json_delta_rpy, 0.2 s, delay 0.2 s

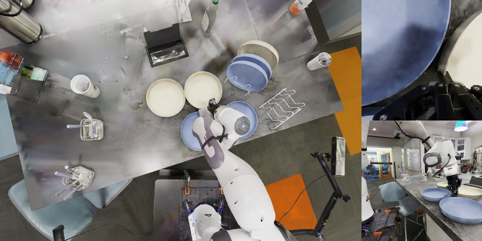R 614 -7 34, 35 16 -93, 86 33 38, 6. Camera 450 206 988, 10 -6 -99, 2 -100 6

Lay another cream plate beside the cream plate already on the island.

{"arm": {"position": {"x": 0.3, "y": -0.6, "z": 0.2}, "rotation": {"roll": 0.0, "pitch": -0.2, "yaw": 0.0}, "grip": 0.00}}
